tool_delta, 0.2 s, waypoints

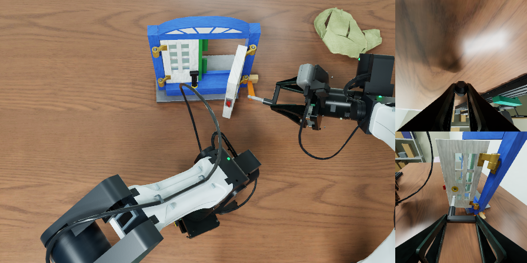R 168 765 356, -90 33 29, 30 -3 95, 47. L -33 860 120, -31 94 -14, 41 0 -91, 19. Camera 901, 0 94 34, 100 0 0

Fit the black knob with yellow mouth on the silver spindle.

R500500500500500500456 L505496484499506496481
